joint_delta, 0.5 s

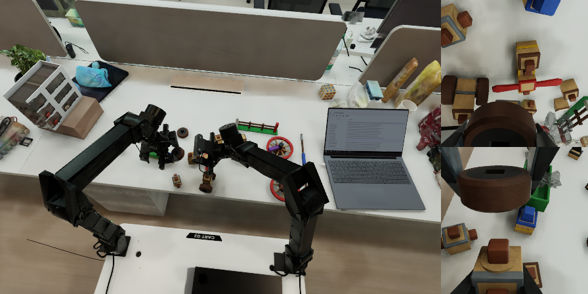R joints 36 109 72 -6 -42 -43, 323 76 107, 2 86 -51, 99 5 13, 31. L joints -19 91 78 -60 20 -116, 311 139 143, 14 -43 -89, 99 10 11, 51. Camera -101 -41 888, 52 3 -85, 9 -100 2

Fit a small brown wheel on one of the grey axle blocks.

R501501501491495499469 L480506509527538473458
